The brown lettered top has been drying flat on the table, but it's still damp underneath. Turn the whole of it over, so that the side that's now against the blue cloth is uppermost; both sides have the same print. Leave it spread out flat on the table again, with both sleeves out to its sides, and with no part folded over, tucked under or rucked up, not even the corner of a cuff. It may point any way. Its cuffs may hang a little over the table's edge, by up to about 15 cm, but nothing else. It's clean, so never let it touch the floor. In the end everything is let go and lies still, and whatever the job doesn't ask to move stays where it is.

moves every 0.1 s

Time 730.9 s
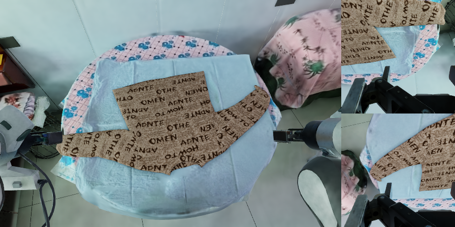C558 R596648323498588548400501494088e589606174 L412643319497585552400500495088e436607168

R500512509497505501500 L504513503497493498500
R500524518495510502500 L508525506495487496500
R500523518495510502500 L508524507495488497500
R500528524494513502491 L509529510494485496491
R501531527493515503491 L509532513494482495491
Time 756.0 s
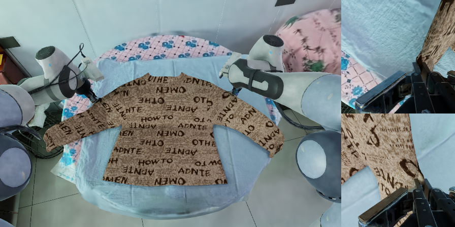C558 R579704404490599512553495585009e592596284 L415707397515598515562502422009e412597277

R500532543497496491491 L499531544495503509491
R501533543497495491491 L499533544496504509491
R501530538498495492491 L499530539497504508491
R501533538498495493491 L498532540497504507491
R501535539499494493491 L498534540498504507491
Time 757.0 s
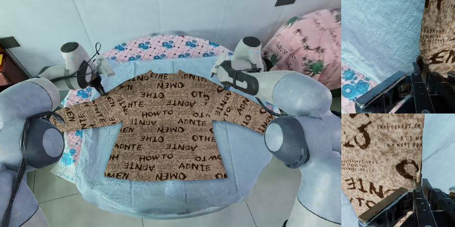C558 R579722426496599514545489589009e591618304 L415723417508599512557506418009e413618297

R502542530501495492491 L497538529498503509491
R502535524500496492491 L496532524498503509491
R502538522500496491491 L496533522497502511491
R503537519499497490491 L496532519496502512491
R503536516499497489491 L497531517496501513491
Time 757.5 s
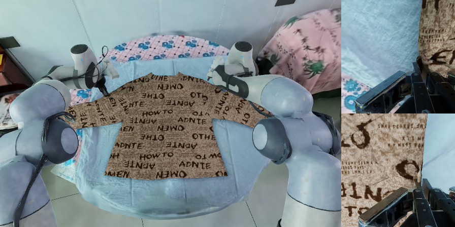C558 R578733434500599516542486590009e588630310 L415733423502600509554506416009e416630304

R504530512498498490491 L497526515497500511491
R504527509498498491491 L497524514497500511491
R504524507497498491491 L496522511497500510491
R504522505497498491491 L496520510498500510491
R504520504497499491491 L497519509498501510491
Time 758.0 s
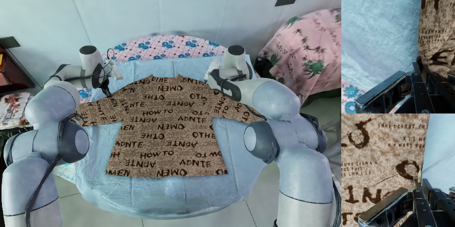C558 R578740436505599515541484590009e585638313 L415739426497600506553507415009e419638307

R504520503497499491491 L496518508498501510491
R504520502496498491491 L496517508498500510491
R504520502496498491491 L496517508498500510491
R504520501497498492491 L496517507498500510491
R504518501497498492491 L496515507498500509491
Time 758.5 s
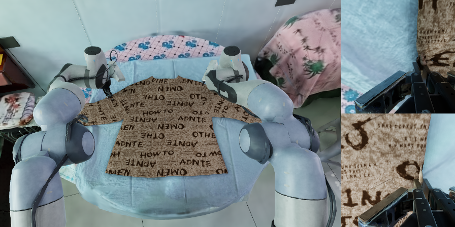C558 R578742437509599514540483590009e583642314 L415742426493600504552507415009e421643308

R505517500497498493491 L496512506499500508491
R505516499497498494491 L496510506500500508491
R505516499498498494491 L496509505500500508491
R505516498498498494491 L496508504500500507491
R505516498498498494491 L496508504500500507491
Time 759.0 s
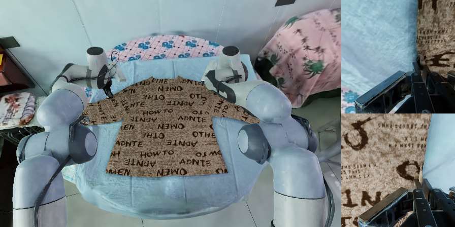C558 R578743438510598514540483590009e583643314 L415743427491600503552508415009e422645309

R505515498498498495491 L496507504500500506491
R505514497498498495491 L496504504500500505491
R505514497498498496491 L496503504
R505514497498499496491 L496502503
R505513497498499496491 L496502503
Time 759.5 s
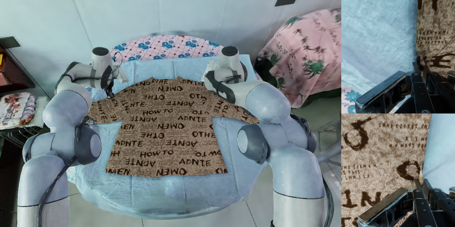C558 R578743438511598514540483590009e582644314 L415744428486599503551510415009e424648310

R505513497498498496491 L496502502
R505513497498498496523 L496502501500500500523
R505513497498498496523 L496502501500500500523
R505513497498498496523 L496502501500500500523
R502512498498498497513 L500502500500500498512
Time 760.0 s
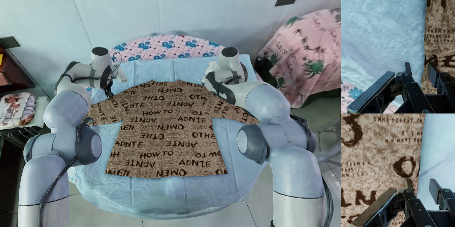C558 R580744438512598514539482590032e582644315 L413744428484599503551511415032e424649310

R498509498498499498500 L504502498
R497507499 L505502498
R497507498 L505501498
R497507498 L505501498
R497506498 L505501498
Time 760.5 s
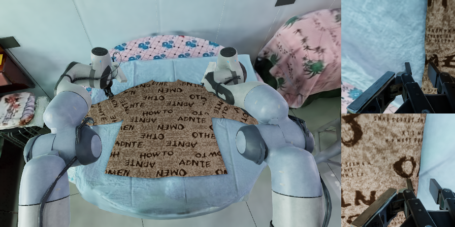C558 R580745438514598513538482591032e582645315 L413744428485599503552511415032e424649310

R497506498 L505501498
R497506498 L504501498
R496487493499499500506 L506481495500501499506
R495468488499499500506 L508462492500501499506
R497454476498499500510 L506448480500501499510
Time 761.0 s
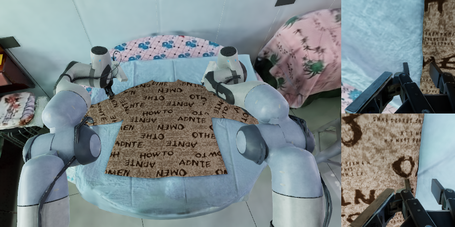C558 R580742438514598514538482591038e582643314 L415742429486599504551511415037e424646309

R498444462497499501505 L503438469499500499505
R503442446496500501508 L497438452499500499508
R507446433496500502505 L493443440498499498505
R509455429496500503508 L491453434498499498508
R508463430497500503500 L491461434
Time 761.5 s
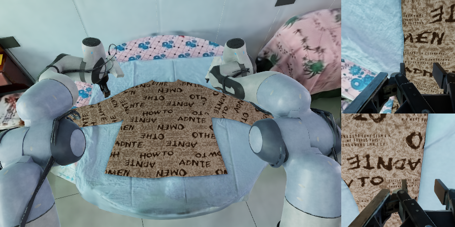C558 R583725425515598511538484591048e583621306 L415723417487599503551509414048e422623301

R505470435498500504500 L493467439
R502473439498500504500 L494469442500499498500
R501473441499500505500 L494469444
R500473445499499505500 L494469447501499497500
R501471445499499506508 L493468447501499497508
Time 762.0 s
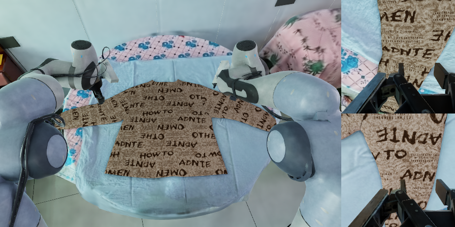C558 R588716408515599507538487592050e585604294 L414714401489599502551507414050e421605288

R501470444499499506508 L492467447501499498508
R500471446500500506507 L492468448501499498507
R500471445500500505500 L493467448
R499471444500500505500 L493467448501499498500
R499472446500499505500 L493468450
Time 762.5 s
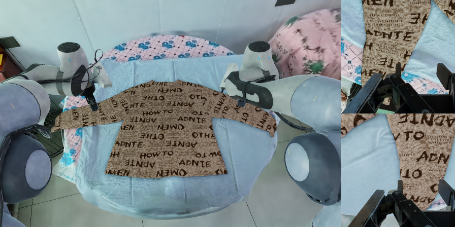C558 R591707394513599505539490592058e587593281 L412705386491600501551505414057e422593275

R500472445500499505507 L492468450502499498507
R501471444500499505507 L492468449502499497507
R501472445500500505507 L493469450502499497507
R501472444499500505505 L492468449502499498505
R501472442499500504500 L492468448
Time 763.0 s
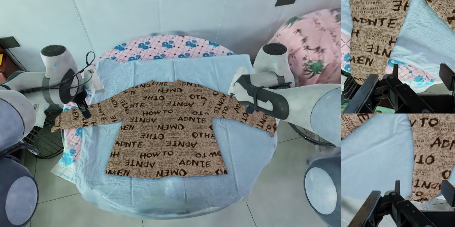C558 R595698379511599504538492592067e587585266 L410696372493600501551504414067e425585261

R501473443499500504500 L493468449501499498500
R501472443499500504500 L493468448
R501472442499500504500 L492467447
R501473444499500504500 L492469449501498498500
R501473444499500505507 L493469448501498497507
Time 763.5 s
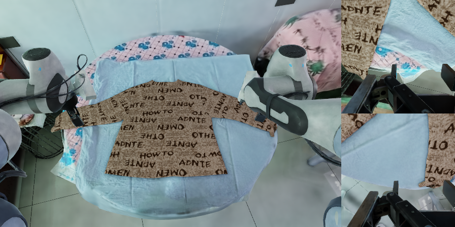C558 R599688364510599502539494592069e586580251 L409687357494600500551503414069e429580245

R501474443499500505507 L493468448501498497507
R501475445499500505507 L493469450502498497507
R501475445500500504500 L493469449502498497500
R500475445500499504500 L494469449502498497500
R499476446500499504500 L495471450502499497500
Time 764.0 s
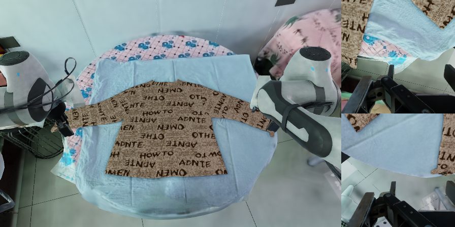C558 R602680351509600500539497592077e585579236 L407678343496600499551501414076e433579231

R499476445500499505508 L495471450502499497507
R499476446500500505508 L496471451502499497507
R499478449500500505508 L497473453503498497507
R496485460501500504500 L498479463503498497500
R495488465501499504500 L499482468503499497500
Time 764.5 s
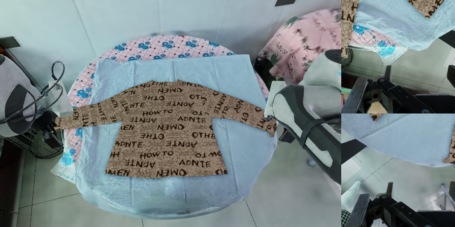C558 R606670335508600498539499592085e584580220 L405669328497600498551500414083e438580216

R494492469501499504500 L499485471503499497500
R494493471501499504500 L499486474502499496500
R494493473501500504500 L499487476503499496500
R494494475501500504500 L500488479503499496500
R493495478501500504500 L500490481503498497500
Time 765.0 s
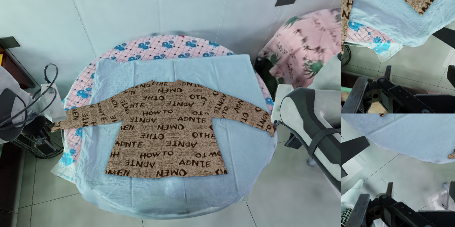C558 R608667329507600497539500592085e583581214 L404665322498600498551500414083e439582210

R492496479501499504500 L501491482503498497500
R492496480501499504500 L501491482503499497500
R492497480501499503500 L501491482502499497500
R492497481502499503500 L501491483503499497500
R492499484502499503500 L501493486503499497500
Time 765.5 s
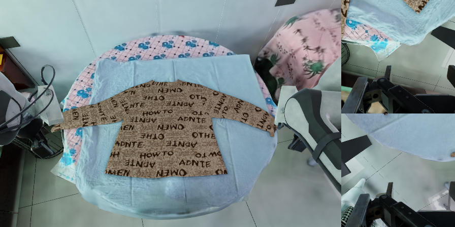C558 R608665326506600496539501592085e583582211 L404663319498600498551499414083e440583207

R491500486502499503500 L501494488503499497500
R491501487502499503500 L501496490503499497500
R491501488501500503500 L501496491503499497500
R491502488501500503500 L501496491503499497500
R492501490501500503500 L501496491503499497500
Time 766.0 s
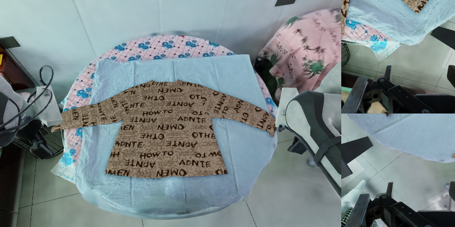C558 R607665324505600497539501592085e582583209 L404663318499600499552499414083e441583205

R495500493 L501496492502499498500
R497499496 L501497493
R498499499 L501498496
hold
R500501502
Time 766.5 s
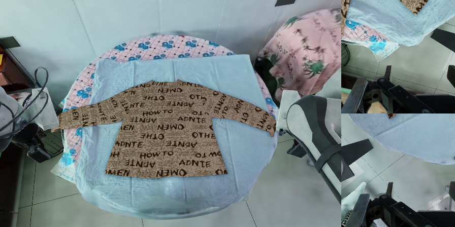C558 R606665322503600498539500592085e581584206 L404662316500600501552501415083e442584202

R501501502 L500502502
R501501502 L500501503
R501501502 L500501503
R501501502 L499501503
R500501502 L499501503
R500501502 L499501503
R500501502 L499501503
R500501502 L499501503
R500500502 L499501503
R500499503 L499500503
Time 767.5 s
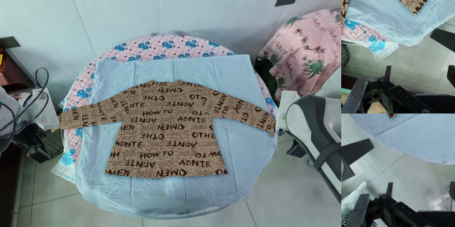C558 R606666322503600497539501592085e581584206 L404662316501600500552500415083e442584202

R500498503 L499499503
R500497503 L499498503
R500497502 L499498503
R500498502 L500498502
hold
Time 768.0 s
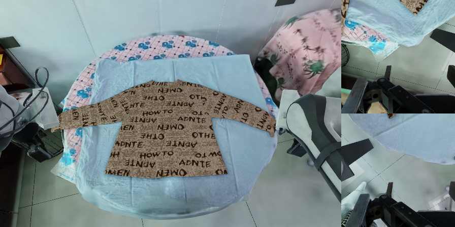C558 R606665322503600498539501592085e581584207 L404662316501600500552500415083e441584203

hold
hold
hold
hold
hold
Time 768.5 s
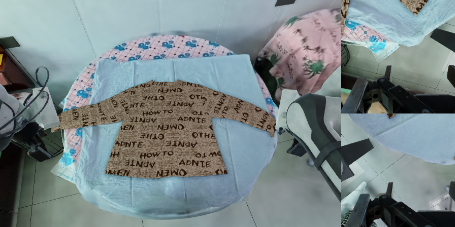C558 R606665322503600497539501592085e581584207 L404662316500600500552500415083e442584203

hold
hold
hold
hold
hold
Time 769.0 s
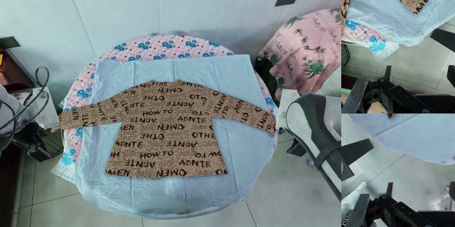C558 R606665322503600497539501592085e581584207 L404662316500600500552500415083e442584203

hold
hold
hold
hold
hold
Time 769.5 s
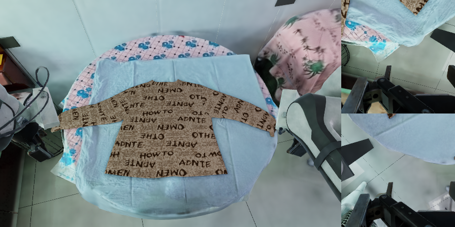C558 R606665322503600497539501592085e581584207 L404662316500600500552500415083e442584203

done
